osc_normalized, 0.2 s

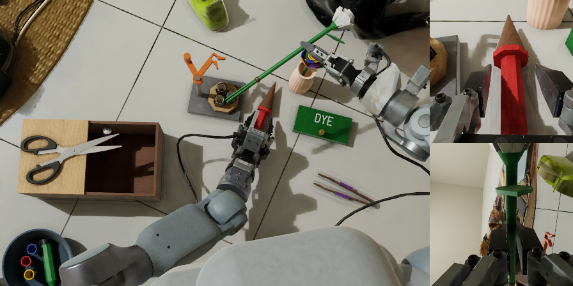R 470 -194 311, 74 64 -19, -1 -28 -96, 9. L 395 -115 24, 75 -46 -47, -53 -85 0, 44. Camera 115 53 1435, 16 -3 -99, -17 -99 0

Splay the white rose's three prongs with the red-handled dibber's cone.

[0.000, 0.000, 0.000, 0.000, 0.000, 0.000, 1.00, -0.002, 0.003, -0.009, 0.000, 0.000, 0.000, 0.13]
